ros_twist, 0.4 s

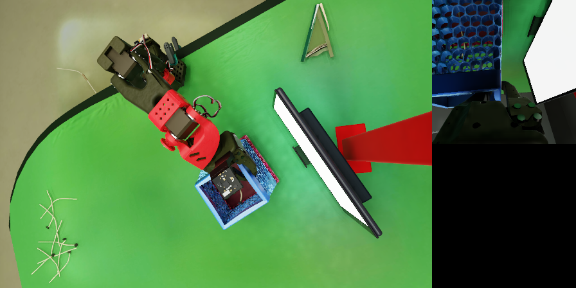R 276 131 144, 58 26 -77, -25 96 14, 9. Camera 275 195 557, -15 -25 -96, 35 89 -29

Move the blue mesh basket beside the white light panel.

twist: {linear: {x: -0.015, y: 0.013, z: -0.016}, angular: {x: 0.04, y: 0.00, z: -0.01}}
gripper: {position: 0.007}
